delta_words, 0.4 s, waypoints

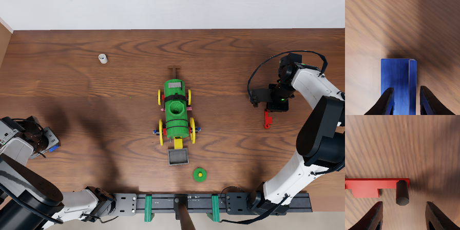R 389 748 303, 13 99 -1, 15 -1 99, 36. L -468 744 165, -24 92 31, 79 0 61, 24. Camera 794, 0 94 34, 100 0 0

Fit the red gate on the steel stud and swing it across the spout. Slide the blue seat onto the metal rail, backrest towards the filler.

R down 21 near 2 tipnear 2 close 1 L right 4 down 14 away 2 tipnear 1 cw 1 tipright 1 open 1
